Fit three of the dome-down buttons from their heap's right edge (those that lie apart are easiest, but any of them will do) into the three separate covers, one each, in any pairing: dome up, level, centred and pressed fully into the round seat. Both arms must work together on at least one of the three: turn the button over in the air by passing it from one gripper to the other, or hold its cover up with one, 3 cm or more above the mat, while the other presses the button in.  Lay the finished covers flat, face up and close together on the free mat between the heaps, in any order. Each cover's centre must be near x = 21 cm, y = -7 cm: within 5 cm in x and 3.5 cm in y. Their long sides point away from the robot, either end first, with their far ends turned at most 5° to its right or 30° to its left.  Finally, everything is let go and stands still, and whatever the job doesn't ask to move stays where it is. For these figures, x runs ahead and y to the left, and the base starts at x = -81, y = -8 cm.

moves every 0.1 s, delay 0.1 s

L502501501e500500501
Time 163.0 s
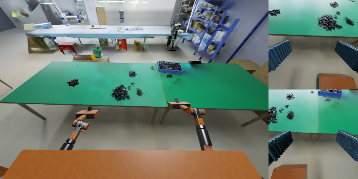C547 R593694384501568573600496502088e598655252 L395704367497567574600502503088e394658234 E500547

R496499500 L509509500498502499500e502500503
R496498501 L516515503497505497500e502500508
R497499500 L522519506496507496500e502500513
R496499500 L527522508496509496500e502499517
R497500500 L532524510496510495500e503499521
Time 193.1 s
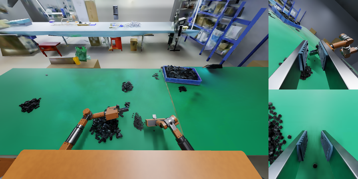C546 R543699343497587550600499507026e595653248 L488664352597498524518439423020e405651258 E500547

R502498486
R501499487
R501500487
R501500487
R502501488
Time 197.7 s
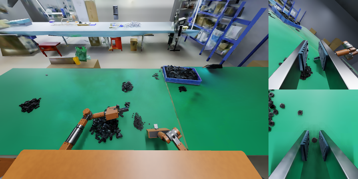C546 R545707327497587549600500507018e600654233 L488664352597498524518439423020e405651258 E500547

R500500500
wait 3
R500500500500500500495
R500500500500500500495
R500501500500500500493
R500501500500500500494
R500500500500500500495
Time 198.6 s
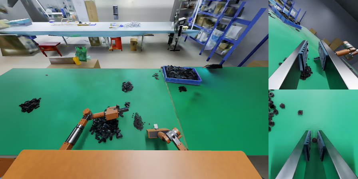C546 R545707327497587549600500507010e600654233 L488664352597498524518439423020e405651258 E500547

R500500500500500500495
R500501500500500500495
R500501500500500500495
R500500500500500500495
R500500500500500500495
R500501500500500500506
hold
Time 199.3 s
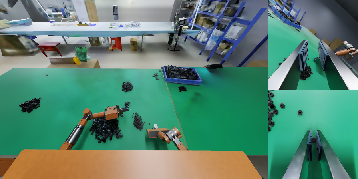C546 R545707327497587549600500507007e600654233 L488664352597498524518439423020e405651258 E500547

hold
hold
R497494502499501503500
R495487503498502506500
R491485506496504511500
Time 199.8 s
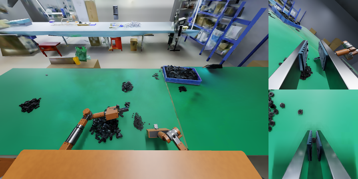C546 R544705327494588547600504506007e600654234 L488664352597498524518439423020e405651258 E500547

R488486508495505516500
R487486510494505517500
R487487509494506517500
R486487510494506517500
R486488509494506517500
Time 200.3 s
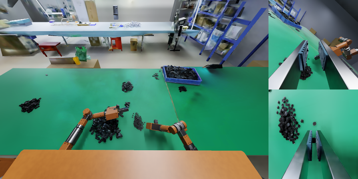C546 R536697331471587539594534495007e598654238 L488664352597498524518439423020e405651258 E500547

R486488510494506517500
R486489509494506517500
R486489510494506517500
R485489509494506517500
R485489509493506517500
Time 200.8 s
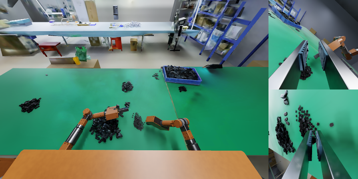C546 R528691336448578535577561480007e595654240 L488664352597498524518439423020e405651258 E500547

R484489508493505518500
R484489509494505518500
R485490509494506517500
R486492507494505514500
R488494506495504512500
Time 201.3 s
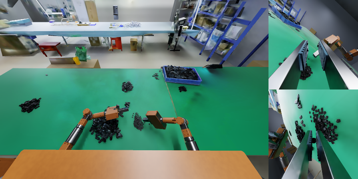C546 R520685340429563532552578465007e590653241 L488664352597498524518439423020e405651258 E500547

R489494506496504512500
R489493505496504512500
R488493505496504511500
R488494506496504511500
R488494505496503512500
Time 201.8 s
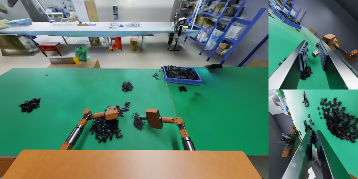C546 R514681344419548534532584455007e585653241 L488664352597498524518439423020e405651258 E500547

R488494505496503512500
R489494505495504511500
R493496503497502507500
R493496503498502507500
R490495505496503510500
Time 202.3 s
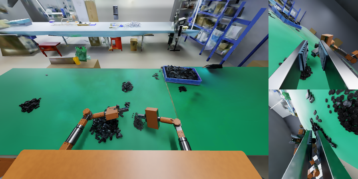C546 R509678346414536536514585449007e579653241 L488664352597498524518439423020e405651258 E500547

R488494505496504511500
R493497502498502506500
R493496502498502506500
R491495504497503508500
R490495504497503509500
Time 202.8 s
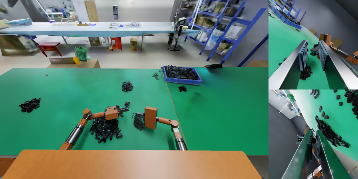C546 R504675348411524539498583444007e574652241 L488664352597498524518439423020e405651258 E500547

R491496504497502508500
R495498502498501505500
R495498502498501504500
R494497502498502505500
R494497502498502506500
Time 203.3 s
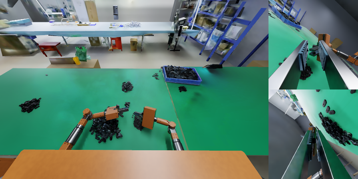C546 R501673349410516541487580441007e570651241 L488664352597498524518439423020e405651258 E500547

R495498503498501505500
R495498503498501504500
R496498502499501504500
R496498501499501504500
R496498501499501503500
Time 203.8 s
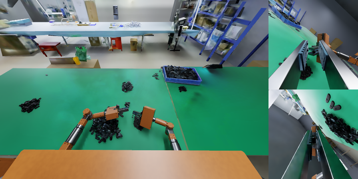C546 R499672350410510542479576439007e567650242 L488664352597498524518439423020e405651258 E500547

R496499501499501503500
R496499502498502504500
R496498502498502505500
R496498501499501505500
R496499501499501504500
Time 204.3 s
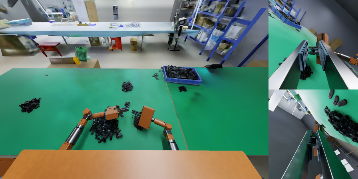C546 R497671351411504545472573438007e564649242 L488664352597498524518439423020e405651258 E500547

R496499501498501504500
R496498501498501505500
R497499502498502504500
R498500501
hold
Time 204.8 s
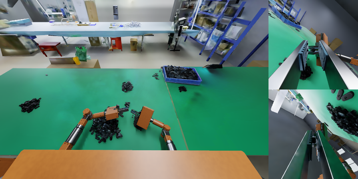C546 R495670352412500547466569436007e562649242 L488664352597498524518439423020e405651258 E500547

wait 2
L501501500
L502502499
L503503499
L504502499
L504502499
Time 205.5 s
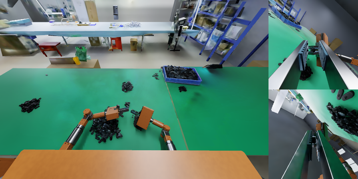C546 R495670352412500547466569436007e561648242 L489664352597498524518439423020e406651258 E500547

L503502499
L503502500
L504502500
L504502499
L503502499
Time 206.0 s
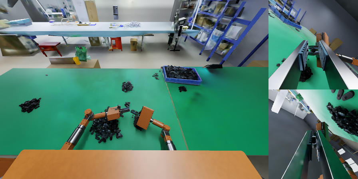C546 R495670352412500547466569436007e561648242 L491665352597498524518439423020e407651258 E500547

L503502500
L504503500
L504503499
L503502499
L503502499
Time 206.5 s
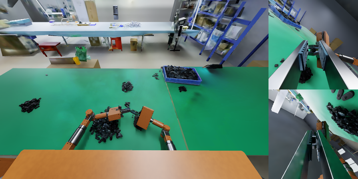C546 R495670352412500547466569436007e561648242 L493666352597498524518439423020e408651258 E500547

L504502499
L504502499
L503502500
L502502500
hold
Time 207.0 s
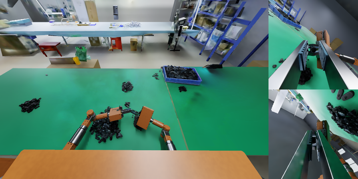C546 R495670352412500547466569436007e561648242 L494667351597498524518439423020e409651258 E500547

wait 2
L500500500500500500495
L500500500500500500495
L500501500500500500492
L500501500500500500493
L500500500500500500495
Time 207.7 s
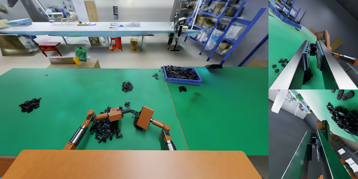C546 R495670352412500547466569436007e561648242 L494667351597498524518439423010e409651258 E500547

L500500500500500500495
L500500500500500500495
L500501500500500500495
L500501500500500500495
L500500500500500500495
L500500500500500500506
hold
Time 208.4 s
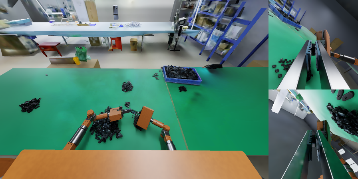C546 R495670352412500547466569436007e561648242 L495667351597498524518439423007e409651258 E500547

hold
hold
R500500500500500500514
R500500500500500500510
hold
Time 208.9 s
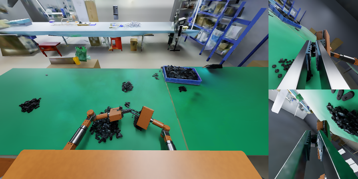C546 R495670352412500547466569436019e561648242 L495667351597498524518439423007e409651258 E500547

hold
hold
hold
hold
R505503500502499497507 L495501501500499504500
R511506499503498493507 L490500501499498507500
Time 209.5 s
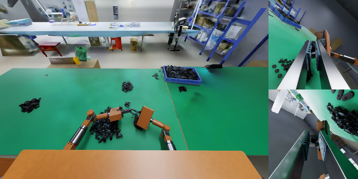C546 R495670351411500546467570436021e562649242 L495666352597499525519439423007e408651257 E500547

R509505499502498494500 L491500500499499505500
R510505499502498493500 L492504500500498506500
R512506498504497490500 L490507501499497509500
R513506498505496489500 L489507501499497509500
R513507498504496488500 L489507501499497509500
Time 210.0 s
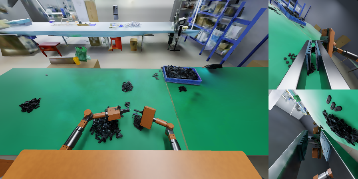C546 R501673351410512542482578440024e568650242 L489668352595513529532441425007e404652254 E500547

R513508498504496488500 L490508501499497510500
R513507498504496489500 L490508501499497509500
R513507498504497488500 L490509500499497509500
R513508498505497488500 L490510501499497510500
R512508498504496489500 L492509501499498509500
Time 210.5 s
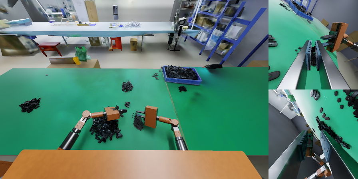C546 R508677350412529538504584446024e576652244 L483673353589531534546447429007e400652251 E500547

R512508497504496488500 L492508501499498509500
R513507498505496488500 L491509501499497510500
R512507498504497489500 L492509501499497509500
R512507498504497489500 L492509501499497509500
R512507497504496488500 L491510502499497510500
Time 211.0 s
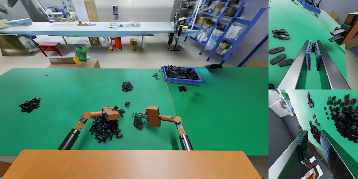C546 R514681348417544534526585453024e583653245 L478678354579547538559455433007e400652250 E500547

R512507497504496489500 L492509502499497509500
R512507498505496489500 L493509501499497508500
R512509498505496487500 L492511501499497509500
R511507498504497488500 L493510502499497509500
R511507497504497489500 L493509502499497509500
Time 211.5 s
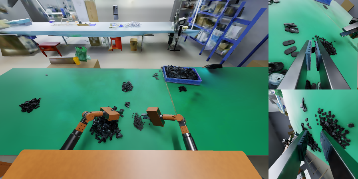C546 R520684347426559533547580463024e589653246 L473683355568561542570465438007e404653250 E500547

R511508497504496488500 L492510502499497510500
R510508497504496489500 L494509502499497509500
R510507498504497489500 L494510502499497509500
R512508497505496488500 L493511502499497509500
R510507497504496489500 L494510502499497508500
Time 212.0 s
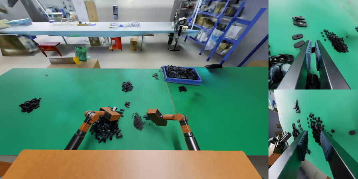C546 R526688345438571533565570472024e593653247 L469688356553572544579477443007e409653250 E500547

R509507497504497490500 L494509502499498508500
R509507498504497490500 L495509502499498508500
R509507497503497491500 L495509503499497507500
R506505498503498493500 L496507502499498506500
R506505498503498492500 L497506502499498506500
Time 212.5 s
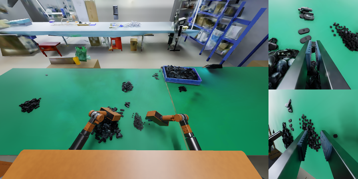C546 R531692344449579535578559480024e595653247 L465693357540580545584487447007e414653251 E500547

R506505498503497491500 L497506503499498507500
R505504499503497492500 L498506502499498507500
R504504499503497493500 L498505502500498506500
R503503499502498495500 L499504501500499504500
R503502499502498494500 L500504502499499503500
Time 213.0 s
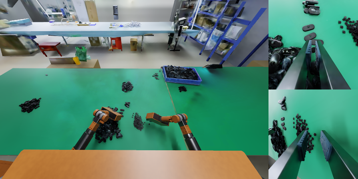C546 R533694343458583537586549486024e596653247 L464696358530584545586496450007e418652253 E500547

R503503499503498492500 L500504503499499503500
R502503499503498492500 L500504503500499503500
R501502499502497493500 L499504502500499503500
R501501499502498495500 L500503501
R501502500503498493500 L501502502
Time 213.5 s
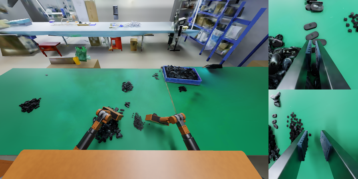C546 R535695343468586540592537492024e596653248 L463697359525586545587500451007e420652254 E500547

R501503499503497490500 L501502503
R500502499504496490500 L501502503
R500501500503498494500 L501501502
R501501499503498492500 L500502502
R501502499504496488500 L501502503
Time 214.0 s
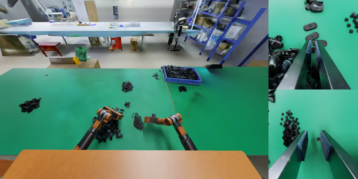C546 R536696343481588544598522499024e594653249 L464698360524586545587501451007e421652255 E500547

R499502499504496489500 L501502502
R499502499504496489500 L501502503
R500502499504496488500 L501503503
R499502499504496490500 L501502502
R499501500502498495500
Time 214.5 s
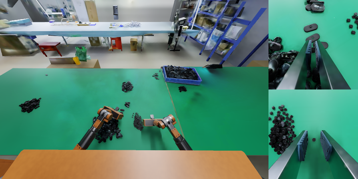C546 R536697342496587550600501506024e592653251 L464699362524586545587501451007e421651256 E500547

hold
hold
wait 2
R500504500 L501503504
R500507499 L503506506
R500508499 L503505506
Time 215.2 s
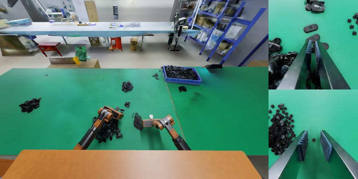C546 R536698342497587550600500507024e591653251 L465700363524586545587501451007e421651257 E500547

R500508500 L503505506
R501507500 L503504506
R501505499 L502504504
R500505499 L502504504
R500505500 L502503504
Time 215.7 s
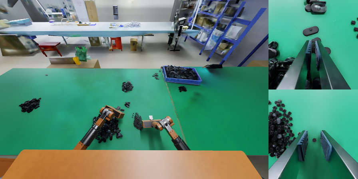C546 R536700342496587550600500508024e592653250 L466702366524586544587501451007e422650260 E500547

R500505500 L502503503
R500504500 L502503503
R501504499 L502503503
R501504500 L501502503
R500504500 L501502503
